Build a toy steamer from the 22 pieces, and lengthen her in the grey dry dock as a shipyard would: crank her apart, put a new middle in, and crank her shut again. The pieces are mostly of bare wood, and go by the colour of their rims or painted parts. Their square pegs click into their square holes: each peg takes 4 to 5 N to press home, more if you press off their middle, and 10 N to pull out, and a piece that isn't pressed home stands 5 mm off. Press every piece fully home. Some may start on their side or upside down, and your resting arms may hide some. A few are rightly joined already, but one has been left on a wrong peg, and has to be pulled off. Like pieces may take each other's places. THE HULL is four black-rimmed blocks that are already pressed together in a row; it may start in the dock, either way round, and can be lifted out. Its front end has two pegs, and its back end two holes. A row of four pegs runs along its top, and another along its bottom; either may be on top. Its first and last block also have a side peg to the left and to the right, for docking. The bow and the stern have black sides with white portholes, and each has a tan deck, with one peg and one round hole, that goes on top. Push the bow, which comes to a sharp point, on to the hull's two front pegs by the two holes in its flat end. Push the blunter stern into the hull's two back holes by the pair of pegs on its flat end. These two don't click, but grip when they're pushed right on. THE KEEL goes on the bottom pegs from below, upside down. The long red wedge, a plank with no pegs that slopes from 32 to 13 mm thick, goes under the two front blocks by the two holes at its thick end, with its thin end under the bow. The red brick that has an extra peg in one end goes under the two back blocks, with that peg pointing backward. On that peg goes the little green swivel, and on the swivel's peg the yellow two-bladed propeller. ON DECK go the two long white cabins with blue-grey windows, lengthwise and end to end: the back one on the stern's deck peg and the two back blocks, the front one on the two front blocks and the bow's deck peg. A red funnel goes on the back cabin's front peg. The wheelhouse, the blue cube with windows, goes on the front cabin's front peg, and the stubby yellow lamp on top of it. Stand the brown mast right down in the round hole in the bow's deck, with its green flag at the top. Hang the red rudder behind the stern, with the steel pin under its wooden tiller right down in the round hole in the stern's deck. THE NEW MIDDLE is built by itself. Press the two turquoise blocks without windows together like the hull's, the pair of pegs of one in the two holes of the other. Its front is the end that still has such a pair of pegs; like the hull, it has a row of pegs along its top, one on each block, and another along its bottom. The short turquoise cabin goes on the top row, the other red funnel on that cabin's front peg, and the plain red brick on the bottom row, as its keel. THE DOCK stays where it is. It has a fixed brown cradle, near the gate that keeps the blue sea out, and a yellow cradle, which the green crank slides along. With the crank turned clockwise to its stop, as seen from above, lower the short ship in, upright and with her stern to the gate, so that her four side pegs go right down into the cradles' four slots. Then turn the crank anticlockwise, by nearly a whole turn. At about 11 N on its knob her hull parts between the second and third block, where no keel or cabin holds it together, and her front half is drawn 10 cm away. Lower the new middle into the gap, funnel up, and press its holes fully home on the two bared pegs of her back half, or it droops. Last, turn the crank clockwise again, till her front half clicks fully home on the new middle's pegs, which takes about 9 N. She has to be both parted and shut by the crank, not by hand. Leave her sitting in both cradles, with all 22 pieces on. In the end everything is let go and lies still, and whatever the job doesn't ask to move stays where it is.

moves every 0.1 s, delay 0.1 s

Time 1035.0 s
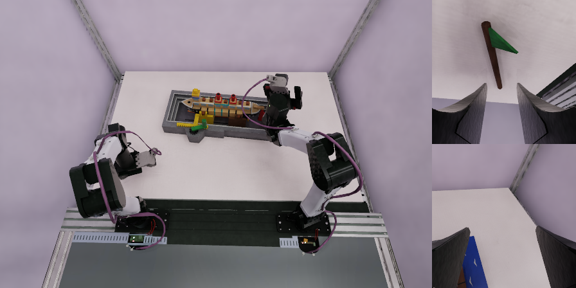C561 R566683410551496586579462451086 L397735340495600498526499403038

L499501504
L499500503
L499500503
L499500502
L499500502
L499500502
L499500502
L499500502
L499500502
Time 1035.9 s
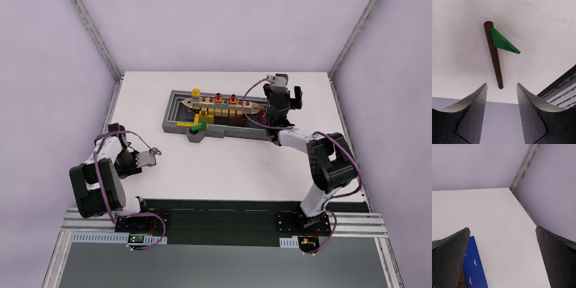C561 R566683410551496586579462451086 L397735340495600498526500404038

L499500502
hold
hold
hold
